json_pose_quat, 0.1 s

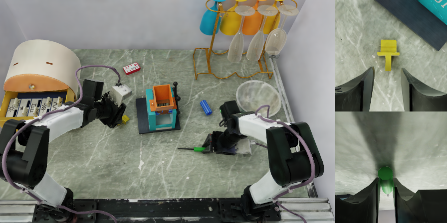R 226 -181 13, 0 25 -97, -100 6 1, 15. L 342 158 62, 47 -49 -73, -72 -70 0, 37. Camera -180 3 960, 52 -4 -85, -2 -100 3
{"right": {"position": [0.226, -0.181, 0.013], "rotation": [0.087, -0.679, 0.723, 0.091], "gripper": 0.015}, "left": {"position": [0.342, 0.158, 0.062], "rotation": [0.142, 0.858, -0.361, 0.336], "gripper": 0.037}}

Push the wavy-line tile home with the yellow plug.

{"right": {"position": [0.225, -0.181, 0.013], "gripper": 0.000}, "left": {"position": [0.341, 0.159, 0.059], "rotation": [0.142, 0.861, -0.357, 0.333], "gripper": 0.038}}
